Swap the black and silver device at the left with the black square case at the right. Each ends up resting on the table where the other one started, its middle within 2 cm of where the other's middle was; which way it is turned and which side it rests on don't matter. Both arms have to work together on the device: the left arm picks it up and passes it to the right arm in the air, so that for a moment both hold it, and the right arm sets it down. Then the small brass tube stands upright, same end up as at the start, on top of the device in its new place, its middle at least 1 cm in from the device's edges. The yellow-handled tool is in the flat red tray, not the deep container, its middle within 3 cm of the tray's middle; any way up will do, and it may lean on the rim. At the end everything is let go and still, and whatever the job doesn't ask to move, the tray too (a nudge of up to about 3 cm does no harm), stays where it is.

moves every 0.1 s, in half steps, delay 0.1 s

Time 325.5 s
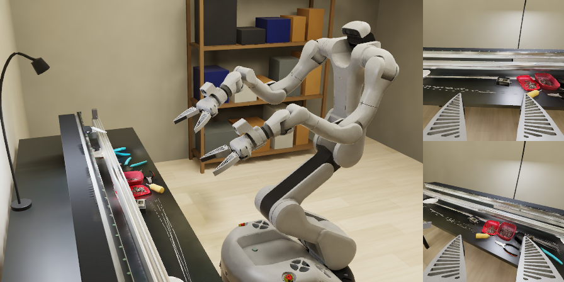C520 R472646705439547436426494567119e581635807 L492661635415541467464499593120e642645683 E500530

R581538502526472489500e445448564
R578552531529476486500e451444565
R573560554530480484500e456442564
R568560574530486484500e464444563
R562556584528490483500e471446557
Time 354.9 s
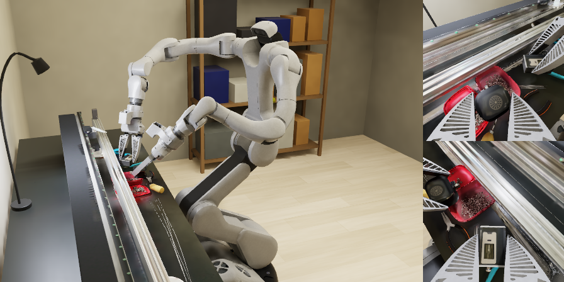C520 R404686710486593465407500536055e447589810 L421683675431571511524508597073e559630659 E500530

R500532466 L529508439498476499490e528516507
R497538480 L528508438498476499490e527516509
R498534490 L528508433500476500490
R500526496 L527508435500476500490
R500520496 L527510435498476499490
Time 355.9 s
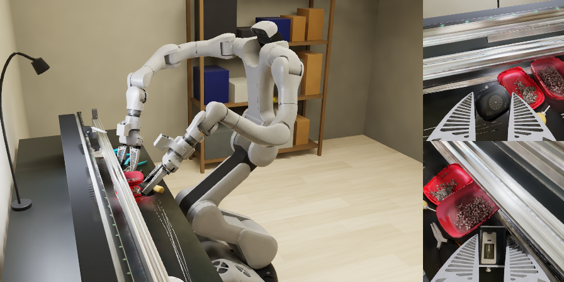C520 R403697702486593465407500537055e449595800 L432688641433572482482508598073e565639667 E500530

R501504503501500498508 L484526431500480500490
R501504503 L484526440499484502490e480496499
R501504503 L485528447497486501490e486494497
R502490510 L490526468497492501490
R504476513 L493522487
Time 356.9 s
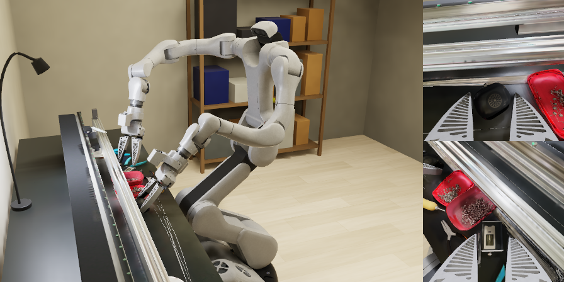C520 R404686708484592466410500543062e447591807 L429697627436572472467507594084e561639669 E500530

R482490531497536501500 L524474506e520498492
R483492525497534501500 L537462515498506499500
R484492519497530501500e505520516 L544456527499512497500
R486494513497524501500e503516511 L541464526500512496500
R492500516498524499469 L526480527502522496466
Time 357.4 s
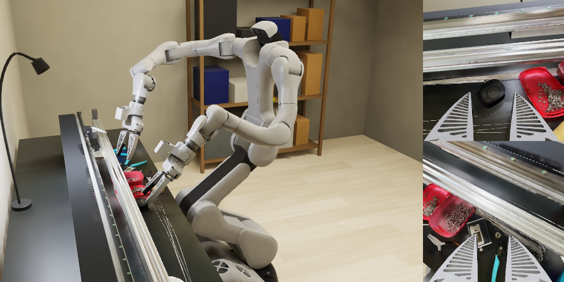C520 R399682714473592471426499567062e448593813 L436689632435572476472507596084e567637665 E500530

R490496515498524499469 L519490521500532496466
R494496508498514499487 L513492523499536493486
R498496499 L511492519499536493505
R500498496e495482502 L510490516500536496500
R501498494e495480502 L509488514500534496500
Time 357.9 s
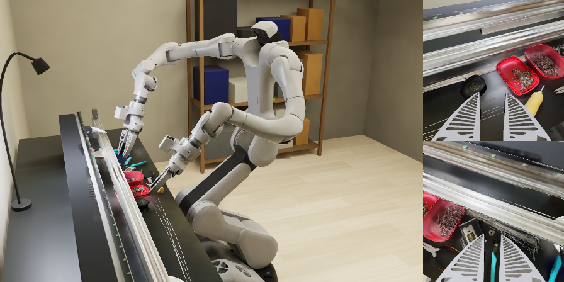C520 R398683718470592475435500576031e448594815 L440687643435576500506504600050e573621650 E500530

R497490489 L508488515498534495500e499414454
R502500496 L505484516498536495500e491418461
R503502499 L504480509497536496500
L501480507496534498500
Re495478502 L502482514497534496500
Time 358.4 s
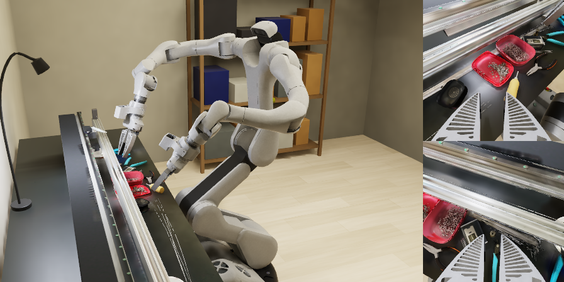C520 R398682717469591473435500576031e448592815 L443687651443580520536501593050e572605642 E500530

Re495476502 L499482515497534496500
R494490495 L494482503496520500500
L492484503496518500500
R501504503 L503494513497522496500
R501504503 L495488511498520499500
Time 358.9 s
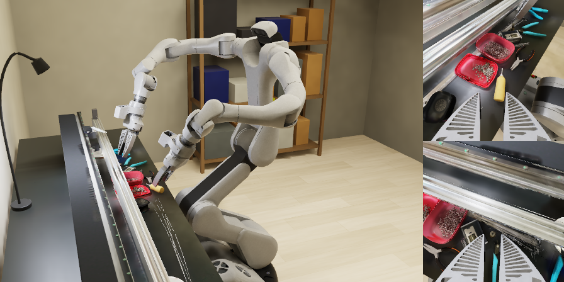C520 R398681717469591473435500576031e447590815 L445686657453582532557500582050e567599640 E500530

L495490506497514501500
Re497480501 L497494505497512501500
Re496478500 L501498507498514499500
R494490495 L498498508496516498500
L498496508496516498500
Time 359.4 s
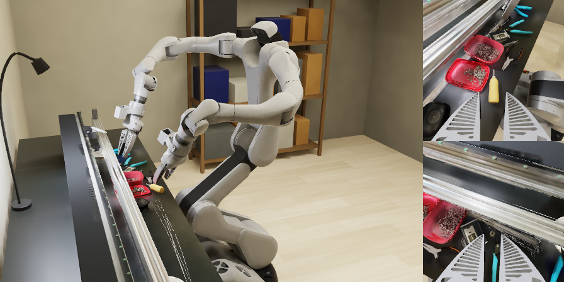C520 R398682717469591473435500576031e447588815 L446685660459583538567499574050e562597640 E500530

R501504503 L495494504498510499500
L494496499e493482496
L497500496e497484496
L494492490
L496496495
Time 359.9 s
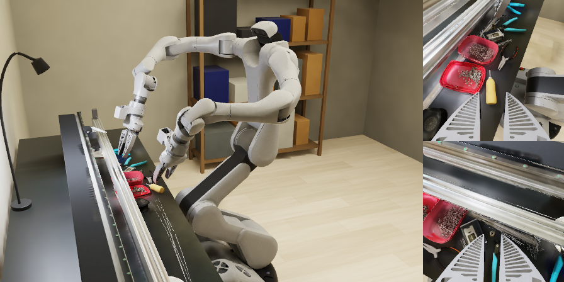C520 R398682717469591473435500576031e447587815 L446685661463584540572499570050e559594640 E500530

L494498499
L498500499
hold
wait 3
L495514504500496500490
L488526510500492500490
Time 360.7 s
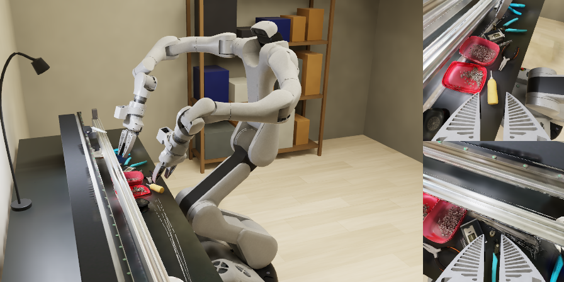C520 R398682717469591473435500576031e447587815 L445685661462584539571500570047e559595640 E500530

R496516495 L485544521503492499500
R489532490 L479554527503492499500
R485542490 L484550526
R485544490 L491540522
R488538494 L491528513
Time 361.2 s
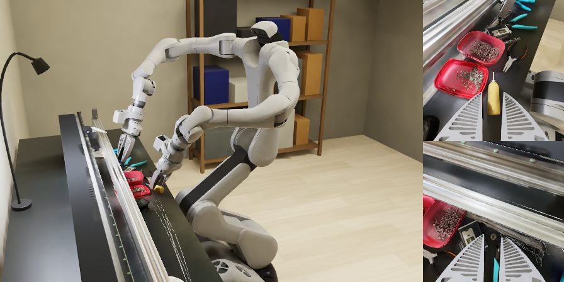C520 R396687715470591473435501576031e447589813 L440694665459583537567500574039e556600642 E500530

R491530495 L491522509
R494518499502500501470 L494514503498500499462
R495508502501500503470 L498508499498500499462
R496504503501500503488 L500504496498500499476
R497504505502500501489 L503504495498500499476
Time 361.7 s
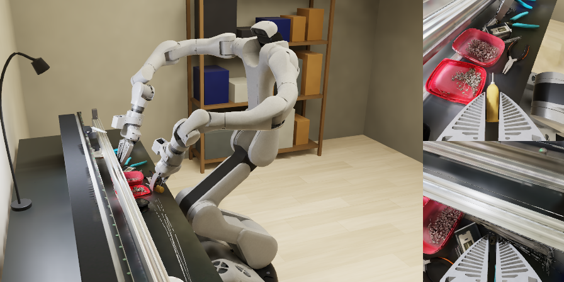C520 R395692713469591473435501576012e447592810 L439698667460583538567499574026e554602643 E500530

R495504506502500501489 L502504496498500499476
R499486506 L502484496
R505468507 L502464496
R506456505 L501450498
R504450502 L501448498
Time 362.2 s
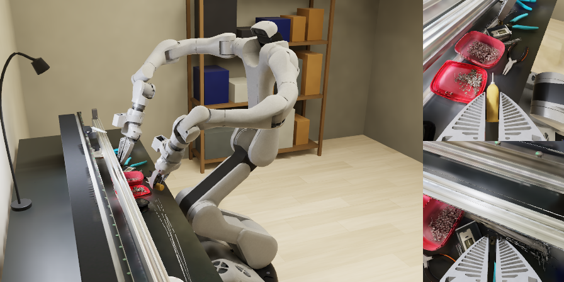C520 R396689714469591474435500576012e447590811 L439694666460584537567500574026e555600642 E500530

R500466500 L502466501
R498484499 L501486503
R498494499 L502496505
R498496499 L502496505
R498496499 L502498505
R498496499 L500498504
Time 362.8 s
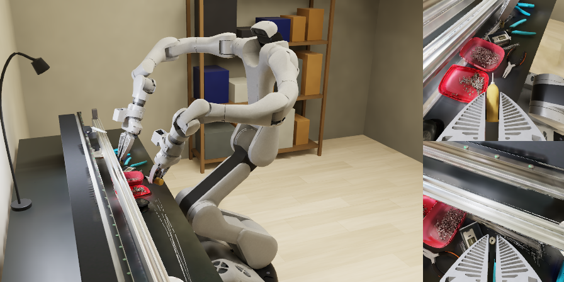C520 R396684715469591474435499576012e447588812 L439688666460584536567500574026e555598641 E500530

R498496499
hold
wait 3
R509498487 L496500498500494500490
R519498476 L490502497500486500490
R529498457 L483506494500474500490
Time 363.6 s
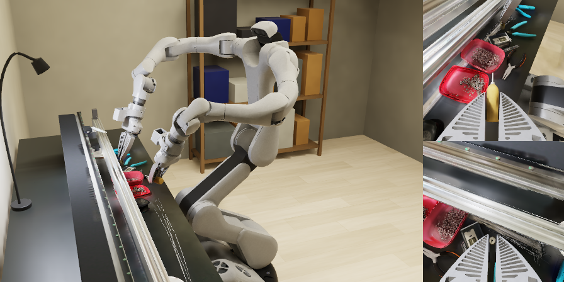C520 R397683713469591474435499576012e447588811 L438687666458584536565500576026e555598642 E500530

R537498445 L477508493500466500490
R531506457 L479512493501464498490
R517514475 L479514496501462498490
R507520490e498492490 L478514495499462497490
R502520496e498488495 L479518501501464498490
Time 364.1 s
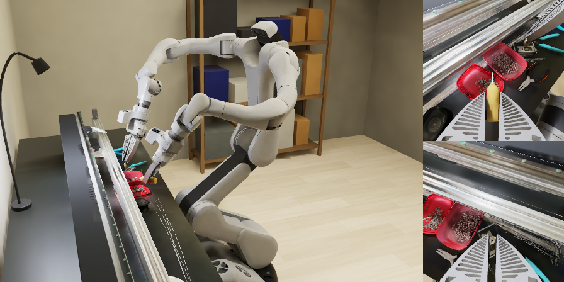C520 R403684705469591474435499576012e447589805 L431687662448583520537501593026e555606644 E500530

R497506494497502501523 L478514504501464498490
R497504496498502499523 L478518507502462496490
R500506500501500498519 L475520510504464497490
R501506503 L469514482498458499490
R508490506 L470526480498468499490
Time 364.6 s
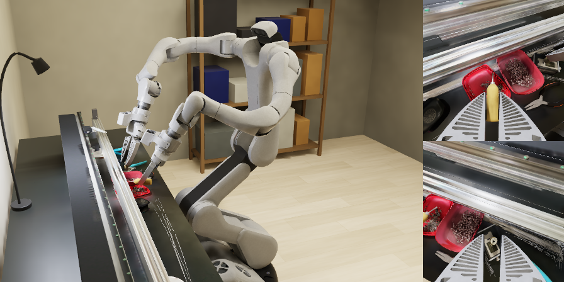C520 R403685704469591473435500576033e447587805 L425689662445584504507499600026e549615651 E500530

R512476511e494468515 L473542486501478498490
R514454516e493454523 L483542498501490498490e487484495
R513432514 L488530489e494468481
R510438516 L493508470497496501518
R509448514 L503508477498498499518
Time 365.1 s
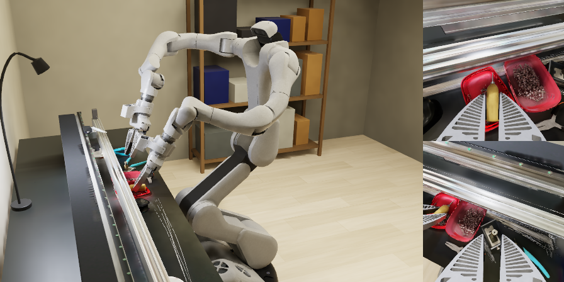C520 R408676707470592474435500576034e446580809 L419695661445584499495498600026e545615653 E500530

R504468505e499468511 L506508485498498499516
R500488500e498478504 L501504489
R497496496 L509490491e508486488
L517476493e515480481
L520462488
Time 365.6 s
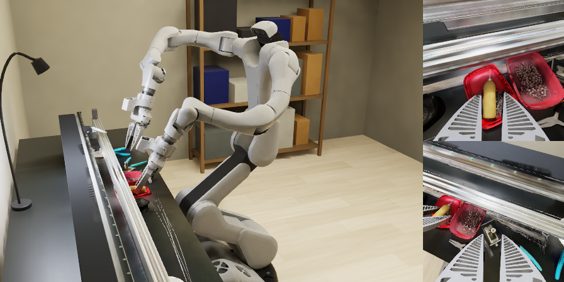C520 R408671709469591474435500576034e446575811 L421695660446584498494498600042e546614651 E500530

Re499476497 L521462490
Re499470497 L524474497
R495488493 L522484500e515474481
L519488498e511466479
L504482479
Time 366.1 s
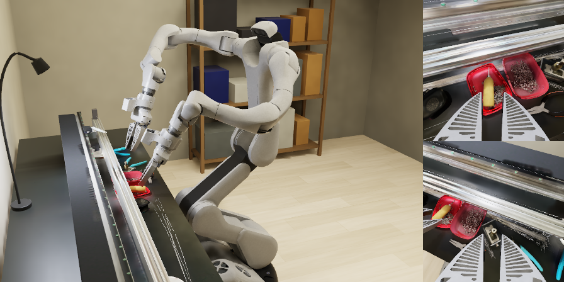C520 R408671708469591473435500576034e446572810 L426688661446584499495498600042e550610648 E500530

L502486488
R500504504e502472496 L505490498
Re502470496 L508488497e506466483
R495490493 L511490497e507458481
L502476479
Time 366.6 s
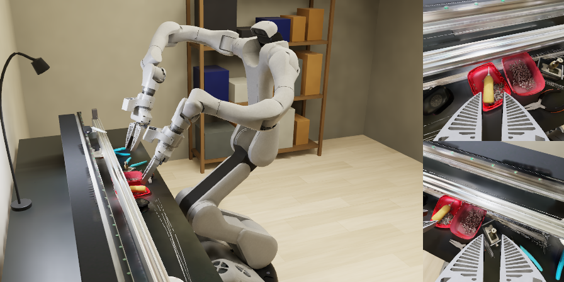C520 R408671708469591473435500576034e446569810 L428686662446584499495498600042e551605645 E500530

R501504503 L502484488
R501504503 L502496496
R499504502e501484498 L500498496e501486494
Re501486498 Le500486496
R497496496 L497494492
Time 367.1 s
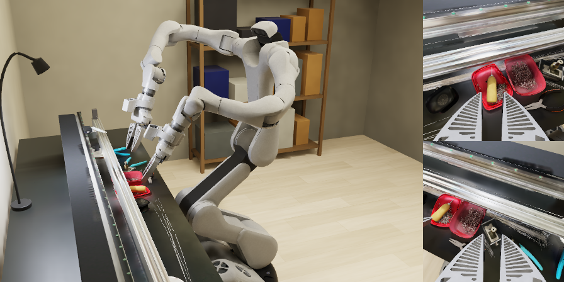C520 R409671709470592474435500576034e446568809 L429683660446584498494499600042e552602643 E500530

hold
L504506502
L502504501
hold
hold
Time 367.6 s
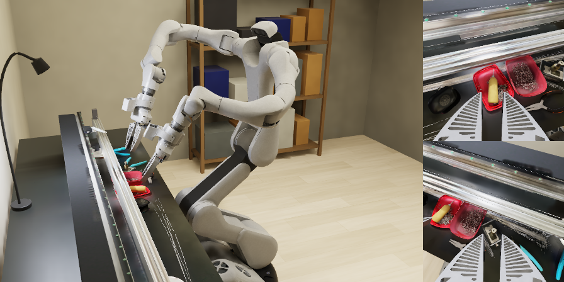C520 R408671708469591474435500576034e446567809 L429683659445584497494499600042e552601643 E500530

hold
hold
hold
hold
hold
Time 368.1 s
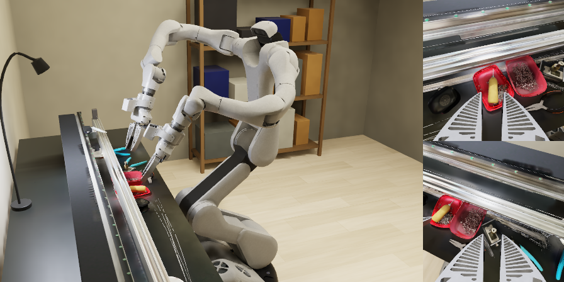C520 R408671709469591474435500576034e446567809 L429683659445584497494499600042e552601643 E500530

hold
hold
hold
hold
hold
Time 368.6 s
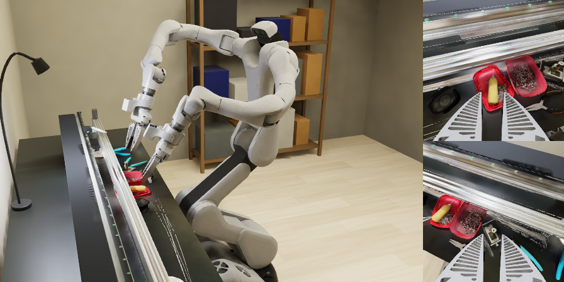C520 R408671709469591474435500576034e446567809 L429683659445584497494499600042e552601643 E500530

hold
hold
hold
hold
hold
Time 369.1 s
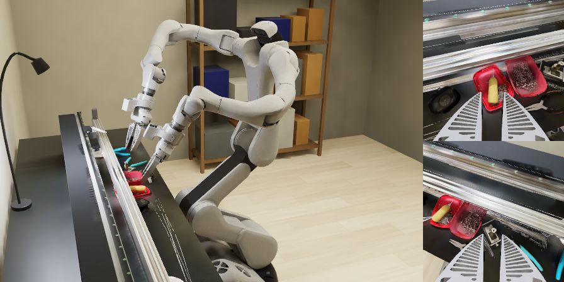C520 R408671709469591474435500576034e446567809 L429683659445584497494499600042e552601643 E500530

done
